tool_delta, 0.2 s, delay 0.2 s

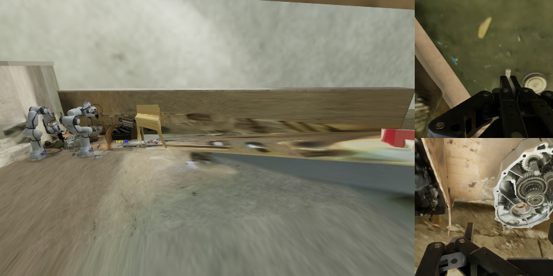R -1760 811 2895, -9 86 50, -98 1 -18, 88. L -2365 1198 2917, 12 98 15, -96 7 29, 5. Camera 1229, 0 36 93, 100 0 0

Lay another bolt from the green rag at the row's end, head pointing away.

L496497471500501500495
